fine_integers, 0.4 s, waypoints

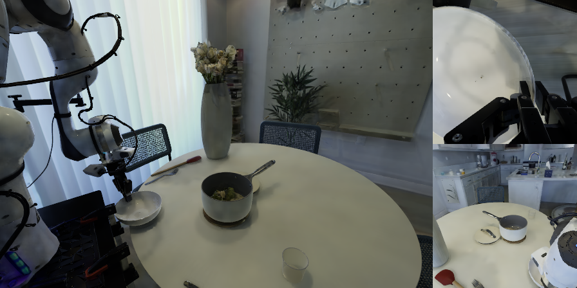R 284 216 47, 7 -26 -96, -25 93 -27, 9. Camera 188 -584 584, 52 76 -39, 82 -57 -2
28408,21623,4668,-4030,30498,-4215,862

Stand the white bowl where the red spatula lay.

28252,21501,5084,-4031,30500,-4219,0
